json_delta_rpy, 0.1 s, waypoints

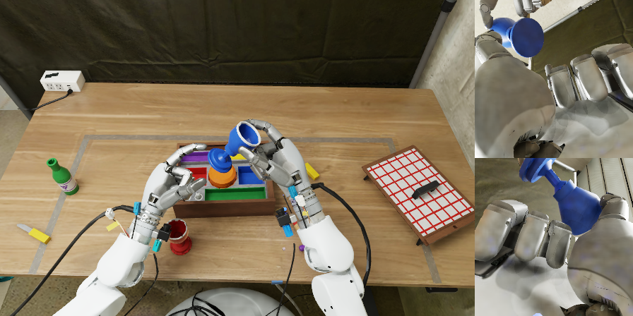R 451 -26 369, 5 93 37, -99 1 12, 51, tips -69 -134 229, -67 -200 230, -31 -147 129, -10 -149 125, 9 -156 118. L 441 53 291, 5 -95 31, 99 2 -10, 78, tips -61 121 220, -63 216 219, -20 149 122, 1 151 118, 20 157 110. Camera 26 -13 889, 59 0 -80, -1 -100 0

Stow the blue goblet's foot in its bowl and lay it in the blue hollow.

{"right": {"position": {"x": 0.0, "y": 0.0, "z": 0.4}, "rotation": {"roll": -0.1, "pitch": 0.0, "yaw": -0.1}, "grip": 0.05, "index": {"index_x": -0.3, "index_y": -0.7, "index_z": 0.0}, "little": {"little_x": 0.0, "little_y": -0.1, "little_z": 0.0}}, "left": {"position": {"x": 1.4, "y": -11.4, "z": 1.2}, "rotation": {"roll": 0.4, "pitch": 0.4, "yaw": 0.1}, "grip": 0.81, "index": {"index_x": -0.3, "index_y": 0.6, "index_z": -0.1}, "middle": {"middle_x": 0.0, "middle_y": 0.1, "middle_z": -0.1}}}
